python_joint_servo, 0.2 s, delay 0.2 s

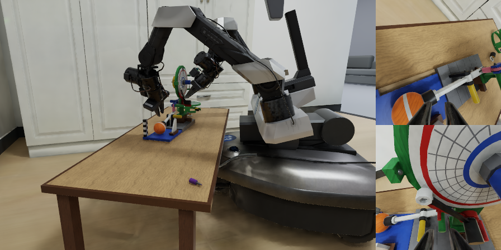R joints 62 123 -65 -10 -56 47, 311 -13 454, 71 -5 -70, -11 -99 -3, 20. L joints -17 126 -86 22 -29 6, 394 128 403, 0 -57 -82, -40 -76 52, 18. Camera 76 1048 600, 21 -95 -25, -98 -21 0
right.servo_j([1.079, 2.154, -1.136, -0.170, -0.971, 0.821])
right.gripper.move(0.020)
left.servo_j([-0.300, 2.207, -1.493, 0.378, -0.498, 0.103])
left.gripper.move(0.018)

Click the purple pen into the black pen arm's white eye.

left.servo_j([-0.250, 2.201, -1.506, 0.478, -0.415, -0.129])
left.gripper.move(0.019)
